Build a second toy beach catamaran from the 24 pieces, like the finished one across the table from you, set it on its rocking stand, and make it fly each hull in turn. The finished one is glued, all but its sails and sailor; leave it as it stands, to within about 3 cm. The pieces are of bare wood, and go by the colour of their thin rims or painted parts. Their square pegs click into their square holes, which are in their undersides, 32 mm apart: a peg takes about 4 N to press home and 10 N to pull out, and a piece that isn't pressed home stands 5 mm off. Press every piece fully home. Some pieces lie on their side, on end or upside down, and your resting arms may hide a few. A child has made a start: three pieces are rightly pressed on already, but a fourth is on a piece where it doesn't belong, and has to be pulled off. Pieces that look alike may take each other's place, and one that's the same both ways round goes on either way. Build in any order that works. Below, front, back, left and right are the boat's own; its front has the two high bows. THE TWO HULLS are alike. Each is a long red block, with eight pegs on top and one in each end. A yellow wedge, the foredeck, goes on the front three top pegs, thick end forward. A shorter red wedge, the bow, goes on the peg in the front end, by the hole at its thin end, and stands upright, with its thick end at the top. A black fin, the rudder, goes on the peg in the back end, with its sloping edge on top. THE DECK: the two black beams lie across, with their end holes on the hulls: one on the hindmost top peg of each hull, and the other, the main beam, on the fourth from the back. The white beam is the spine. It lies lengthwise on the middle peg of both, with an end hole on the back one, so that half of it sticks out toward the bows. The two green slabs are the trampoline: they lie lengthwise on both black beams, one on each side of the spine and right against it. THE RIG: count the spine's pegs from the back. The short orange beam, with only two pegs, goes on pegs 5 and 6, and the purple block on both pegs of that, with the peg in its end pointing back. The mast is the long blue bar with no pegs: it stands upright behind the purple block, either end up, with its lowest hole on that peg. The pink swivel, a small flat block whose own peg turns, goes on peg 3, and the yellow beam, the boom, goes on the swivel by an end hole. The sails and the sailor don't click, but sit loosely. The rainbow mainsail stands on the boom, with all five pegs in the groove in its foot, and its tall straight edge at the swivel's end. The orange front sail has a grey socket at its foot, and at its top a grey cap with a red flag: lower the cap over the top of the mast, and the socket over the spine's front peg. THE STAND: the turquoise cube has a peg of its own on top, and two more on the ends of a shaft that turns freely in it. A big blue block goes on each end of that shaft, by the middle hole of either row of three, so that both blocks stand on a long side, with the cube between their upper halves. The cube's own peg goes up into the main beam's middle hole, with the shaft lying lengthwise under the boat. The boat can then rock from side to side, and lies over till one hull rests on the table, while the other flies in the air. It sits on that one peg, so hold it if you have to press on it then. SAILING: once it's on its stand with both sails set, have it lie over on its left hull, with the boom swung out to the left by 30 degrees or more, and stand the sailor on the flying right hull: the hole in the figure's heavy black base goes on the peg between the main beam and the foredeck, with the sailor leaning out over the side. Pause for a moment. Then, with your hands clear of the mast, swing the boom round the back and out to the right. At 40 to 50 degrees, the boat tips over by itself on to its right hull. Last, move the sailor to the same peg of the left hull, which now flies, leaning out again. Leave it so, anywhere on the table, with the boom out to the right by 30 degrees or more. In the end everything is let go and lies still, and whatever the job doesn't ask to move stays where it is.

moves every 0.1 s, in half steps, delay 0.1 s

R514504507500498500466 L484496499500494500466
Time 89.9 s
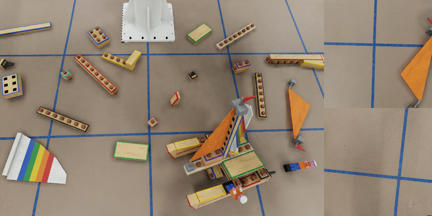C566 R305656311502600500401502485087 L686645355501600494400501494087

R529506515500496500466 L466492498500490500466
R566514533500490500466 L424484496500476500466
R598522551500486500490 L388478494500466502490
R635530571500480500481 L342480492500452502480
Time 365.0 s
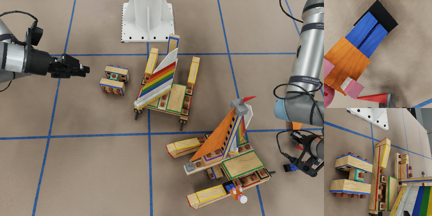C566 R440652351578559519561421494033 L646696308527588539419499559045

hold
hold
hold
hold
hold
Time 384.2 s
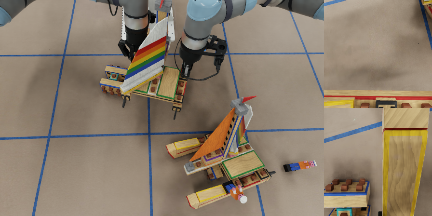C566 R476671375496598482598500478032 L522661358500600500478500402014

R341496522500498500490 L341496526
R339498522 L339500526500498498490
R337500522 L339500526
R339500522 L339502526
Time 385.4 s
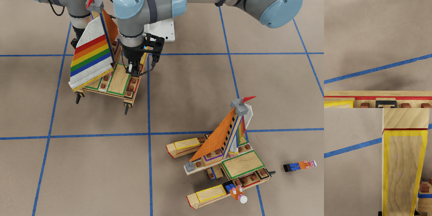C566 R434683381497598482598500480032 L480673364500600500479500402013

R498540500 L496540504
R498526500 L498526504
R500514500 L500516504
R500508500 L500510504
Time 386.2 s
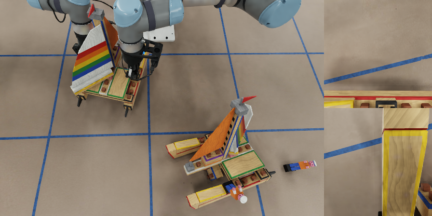C566 R434687381497598483598500480032 L480677365500600500479500402013

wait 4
L500500502500498500490
R500502498498498500490 L500502502
R500504498 L500504502
R500506498 L500504502498498502490
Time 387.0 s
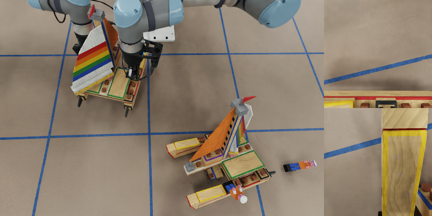C566 R434687381496598482598500480032 L480678365501600500479500402013

R500506498 L500506502
R500506500498500500490 L498506500
R500504500
R500504500 L498502500
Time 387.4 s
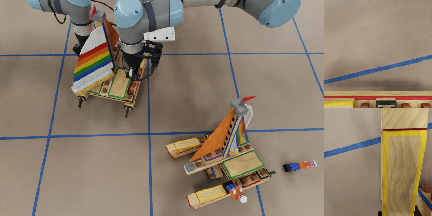C566 R434688381496598481598500480032 L480679365500600499480499402013

R502504500 L498502500
R502504500 L500504500
R502504500
R502504500 L500504500
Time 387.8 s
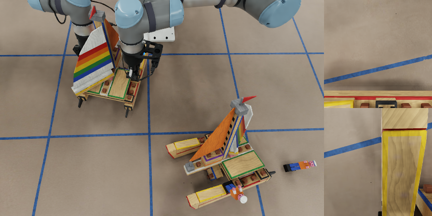C566 R434689381496598481598500480032 L480679365500600499480499402013

R502504500
R502504500 L500504500
R502504498
R502506498 L500504500
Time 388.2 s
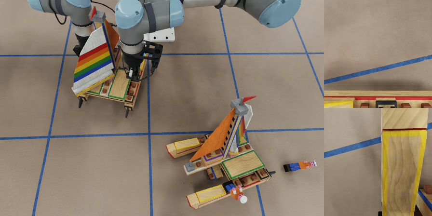C566 R434689381496598481598500480032 L480680365500600499480499402013

R502506498 L500504500
R500506498 L500504500
R500506500 L500506500
R500506500 L498506500
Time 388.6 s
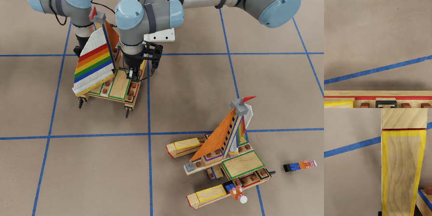C566 R434690381496598481598500480032 L480681365500600499480499402013

R500506500 L498506500
R502506500 L500506500
R502504500 L500504500
R502506500 L500504500
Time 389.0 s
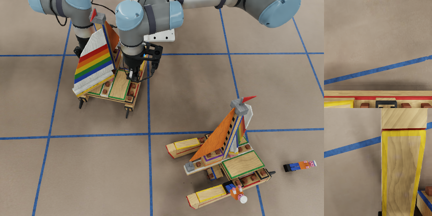C566 R434691381496598481598500480032 L480682365500600499480499402013

R502506500 L500506500
R502504500 L500504498
R500500500 L500500500
hold
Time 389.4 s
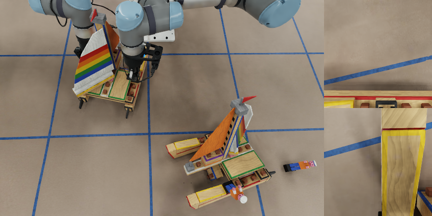C566 R434692381496598481598500480032 L480682365500600499480499402013

L502498500
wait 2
R500502500500500498490 L500494500500500498490
R500504500498500494490 L500492502498500494490
R502510500499500488490 L496486502497500488490
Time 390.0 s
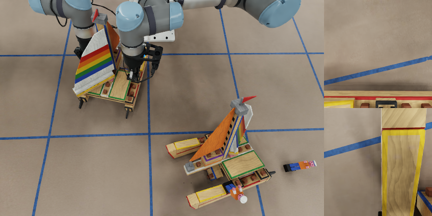C566 R434692381498598481598498480032 L480682365501600499480499402013

R502516500497500482490 L494480502497500482490
R502524498495500476490 L490474502495500474490
R504528498493500470490 L488472501493500470490
R504530498494500468490 L486472501494500468490
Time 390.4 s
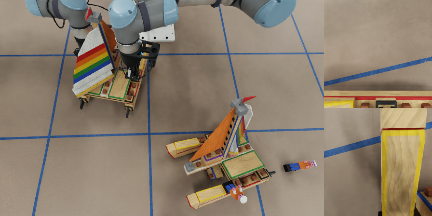C566 R434694381507598479597489480032 L479679366510599497480499402013

R506528498494500468490 L486472501494500468490
R506524498493500472490 L486476501493500472490
R504522500495500476490 L488478501495500476490
R504516500495500482490 L490484502497500480490
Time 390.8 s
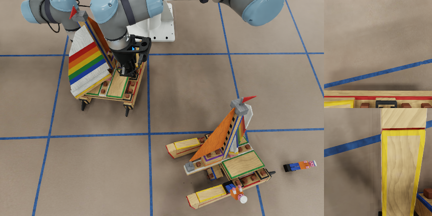C566 R435697381518596477595478480032 L478677366521598494480499402013

R504514500497500486490 L492486502497500486490
R502510500498500490490 L494490502498500490490
R500506500 L496494500498500494490
R500504500 L498496500
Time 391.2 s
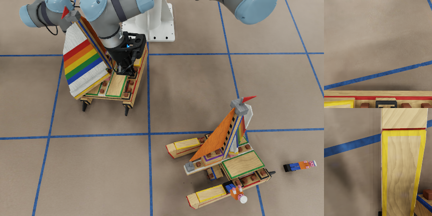C566 R435698381523594476594472481032 L477676366527596493480499402013

hold
hold
hold
hold
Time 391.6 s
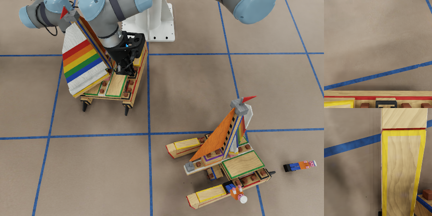C566 R435698381524594476594471481032 L477675366527596493480499402013

hold
hold
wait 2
R500500500500500502514 L500500498500500500535
R500500500500500502508 L500498498500500500535
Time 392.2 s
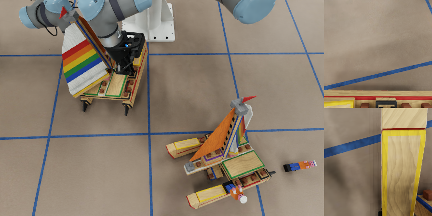C566 R435698381524594476594471481032 L477675366527596493480499402013

R500500500500500502508 L500500498500500500535
R500500500500500500508 L500500498500500500535
R498482504 L496484500500500500525
R494466508 L492468502500500500511
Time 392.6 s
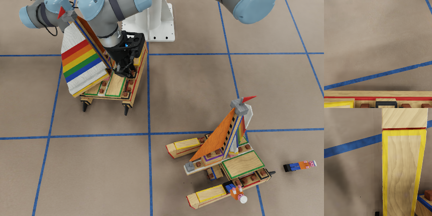C566 R435698381523594476594472481040 L477675366528596493480499402048

R485432515 L492448502
R477406523 L492432502
R473398525498496502500 L520440499502498504500
R469400524494492504500 L548450494504494506500
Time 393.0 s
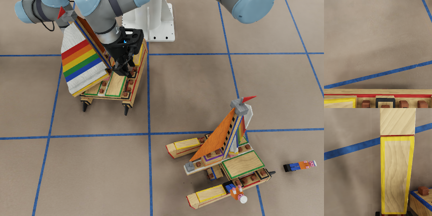C566 R433690383524594476594471481040 L476669366528596493480499402048

R467430514488480507500 L597470489506490510500
R466460506481470511500 L643490483507486512500
R458474498469450519500 L679500479503482516500
R450480494459436524500 L705504476501480520500
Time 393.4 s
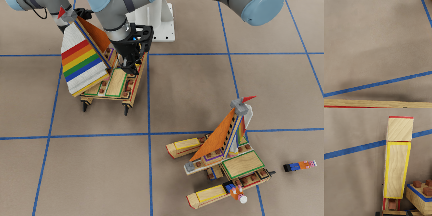C566 R429682384523593472596474491040 L488666365524597497484500401048

R440472491446416531500 L722502473495478524500
R432464489436402537500 L730498473489476527500
R433464485430390543500 L734492471483476529500
R435466483426384546500 L736486472478476531500
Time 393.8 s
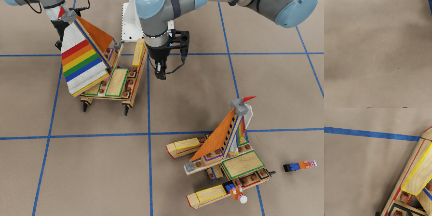C566 R421679382523587457593493536040 L518667361513599495495495400048

R443474479423382550500 L734484467476476531500
R449482477421382554500 L734482463474476531500
R453492476419382556500 L731486453477476527500
R459496474419382558500 L729490445481478525500
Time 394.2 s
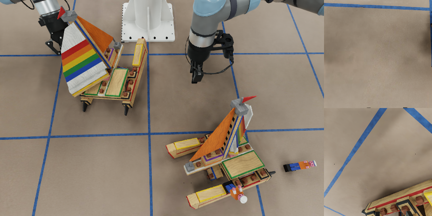C566 R416676380530578445567524570040 L543666356502599487505487401048

R465500474417384560500 L726496433487480521500
R469502474417384562500 L722504423493482518500
R475504477417386564500 L717512409501486512500
R479506477415386566500 L715522398508488508500
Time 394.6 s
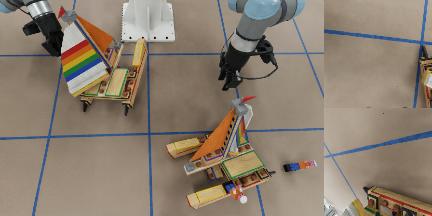C566 R412676377541566438519560577040 L569666348495598482515482403048

R485504477413386566500 L708528386512490505500
R491502478411386566500 L702532376516492503500
R495500480409384568500 L693534363518496499500
R497498480409382568500 L685534355520498497500
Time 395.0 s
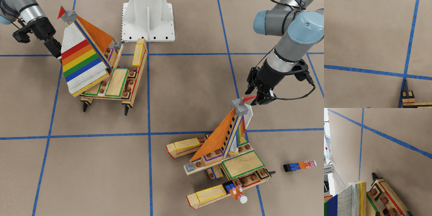C566 R410677374553558438471581551040 L594669333495599487519488402048

R497494482406380569500 L674534344518500497500
R499492484404378569500 L666532336518502495500
R497488486402378569500 L657530327516504495500
R497488488403378567500 L649528321514506495500
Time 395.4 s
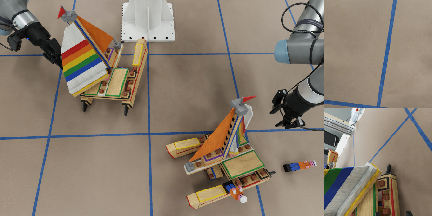C566 R410676372567553448434575491040 L617675312497600496518496402048

R493488490405380565500 L631522328510506494500
R491490490407382563500 L614518335508508494500
R486492491415390558500 L591514360504506496500
R484494491421398552500 L574510381502506496500
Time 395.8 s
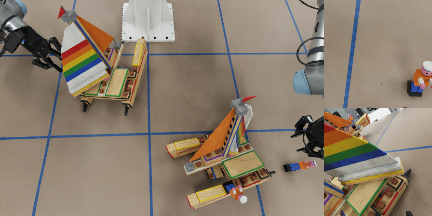C566 R409675371574554460434546440040 L630677294499600499515499401048

R482498491434414545500 L554506411
R482500491444426537500 L539504436
R486502493457444528500 L524502459
R490502496469458522500 L513500477
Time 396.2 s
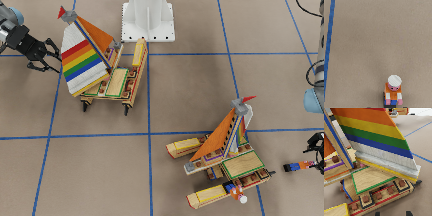C566 R407675370576559472455515412040 L636678283500600500514500401048

R494502498479474513500 L507498486
R496502498488484507500 L504498494
R498500500494492504500 L502498496
hold
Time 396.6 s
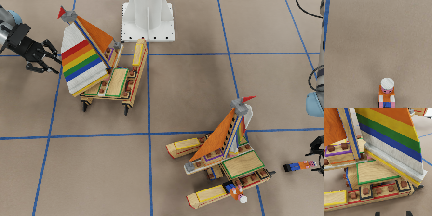C566 R406675369575561475464505407040 L637678282500600500514500401048

hold
hold
hold
hold
